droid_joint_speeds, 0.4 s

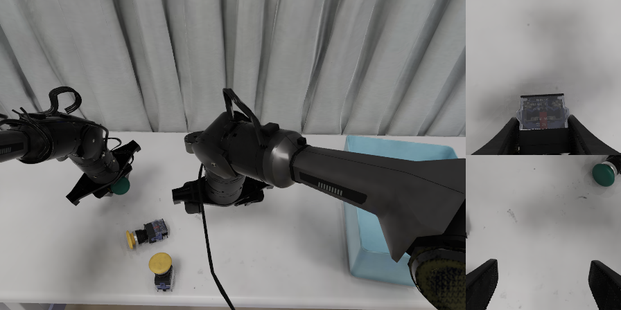R joints 45 119 -95 -15 55 40, 376 1 116, 37 4 -93, 18 -98 3, 76. L joints -11 120 -83 10 36 -67, 476 233 60, 40 4 -92, 70 -66 27, 36. Camera 4 -11 556, 75 -1 -66, -1 -100 1

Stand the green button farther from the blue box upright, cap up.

[0.17, 0.12, -0.13, -0.03, -0.07, 0.00, 0.17, 0.26, 0.10, -0.22, -0.61, 0.31, 0.08, 1.00]
